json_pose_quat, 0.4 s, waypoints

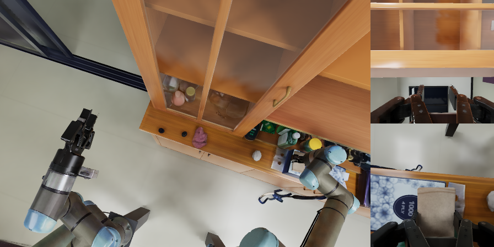R 641 -465 112, 0 1 -100, -8 100 1, 58. L 434 379 682, 100 0 0, 0 0 -100, 45. Camera 338 52 1363, 24 8 -97, 33 -94 0
{"right": {"position": [0.641, -0.465, 0.112], "rotation": [0.000, -0.040, 0.999, 0.003], "gripper": 0.058}, "left": {"position": [0.434, 0.379, 0.682], "rotation": [0.500, -0.499, 0.502, -0.499], "gripper": 0.045}}

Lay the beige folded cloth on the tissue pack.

{"right": {"position": [0.647, -0.499, 0.079], "rotation": [-0.002, 0.017, 1.000, -0.001], "gripper": 0.018}, "left": {"rotation": [0.500, -0.500, 0.502, -0.498]}}
